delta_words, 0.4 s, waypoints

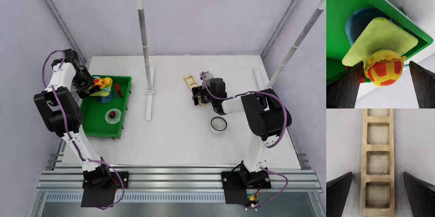R 176 826 562, -33 53 78, 92 0 39, 84. L -389 737 575, -9 97 24, -60 -25 76, 75. Camera 847, -3 87 50, 100 4 0

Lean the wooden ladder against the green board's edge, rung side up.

R left 2 up 2 away 3 tipaway 1 close 53 L right 1 up 38 away 2 tipaway 3 tipleft 1 open 7
